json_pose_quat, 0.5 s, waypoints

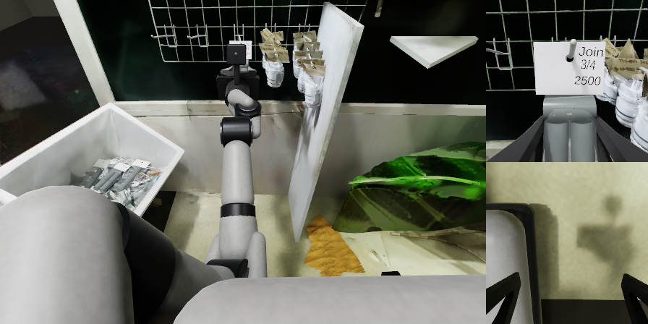R 189 -301 280, 14 -9 -99, 1 -100 9, 89. L 693 73 721, 100 -7 7, -7 -100 0, 42. Base. Camera 64 64 1012, 70 1 -72, -1 -100 -2
{"right": {"position": [0.189, -0.301, 0.280], "rotation": [0.044, 0.997, 0.008, 0.071], "gripper": 0.089}, "left": {"position": [0.693, 0.073, 0.721], "rotation": [0.023, 0.681, -0.024, 0.732], "gripper": 0.042}, "base": [0.000, 0.000, 0.000]}

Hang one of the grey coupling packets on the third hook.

{"right": {"position": [0.188, -0.301, 0.280], "rotation": [0.044, 0.997, 0.008, 0.070]}, "left": {"position": [0.724, 0.074, 0.718], "rotation": [0.027, 0.596, -0.026, 0.802], "gripper": 0.000}}
